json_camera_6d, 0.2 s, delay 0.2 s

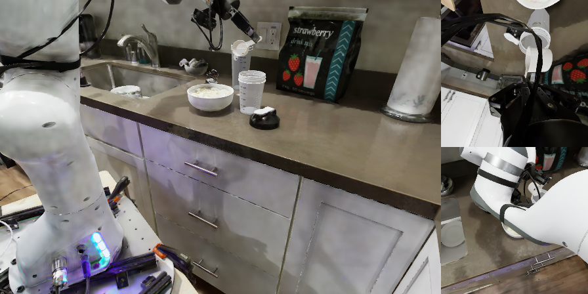R 109 -339 782, 65 76 -5, 34 -23 91, 3. Camera 352, 0 -86 -51
{"arm": {"position": [0.109, -0.339, 0.782], "rotation": [-0.682, 0.605, 0.411, 0.342, -0.233, 0.910], "gripper": 0.003}}

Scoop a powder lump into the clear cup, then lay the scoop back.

{"arm": {"position": [0.146, -0.320, 0.796], "rotation": [-0.555, 0.611, 0.564, 0.336, -0.455, 0.824], "gripper": 0.000}}
